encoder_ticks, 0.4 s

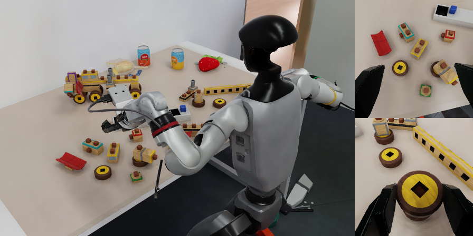R joints 16 -61 -26 -6 47 25 42, 274 -297 70, 79 37 -49, 42 -91 0, 51. L joints 31 80 81 -17 -74 80 -29, 228 326 197, 76 -11 -65, -15 -99 0, 83. Camera -525 738 754, 65 -54 -54, -64 -77 -1
2227,1356,1756,1983,2580,2329,2523,51,2406,2953,2973,1852,1202,2960,1721,83

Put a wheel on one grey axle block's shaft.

2222,1359,1756,1986,2576,2333,2524,83,2406,2953,2973,1852,1202,2960,1721,83
